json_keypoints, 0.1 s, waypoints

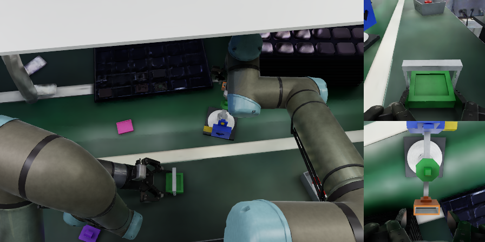R 591 -215 192, 28 -7 -96, 33 94 2, 64. L 323 23 26, -6 -79 -61, -100 9 -1, 67. Camera 72 2 1024, 43 -5 -90, -11 -99 0
{"right": {"points": [556.7, -206.1, 306.4, 576.9, -254.5, 190.7, 604.1, -175.5, 192.6]}, "left": {"points": [330.4, 118.4, 98.7, 279.5, 27.2, 25.2, 366.3, 19.7, 26.1]}}

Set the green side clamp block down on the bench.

{"right": {"points": [556.9, -205.2, 306.1, 576.9, -254.5, 190.7, 604.3, -175.4, 192.0]}, "left": {"points": [330.7, 117.9, 95.6, 284.6, 27.0, 21.6, 361.0, 20.4, 21.9]}}
